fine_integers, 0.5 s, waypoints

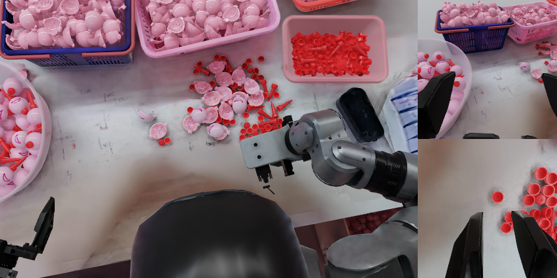R 179 -118 47, -4 27 -96, 100 8 -2, 24. L 155 279 189, 89 -36 -28, -37 -93 2, 82. Camera 114 10 725, 16 -2 -99, -15 -99 0
17886,-11844,4669,-19840,-21409,-2527,2370,15514,27944,18880,23021,-4206,17200,8180

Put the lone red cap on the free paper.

18174,-11340,3582,-19884,-21500,-2660,2331,15511,27946,18883,23022,-4207,17201,8180
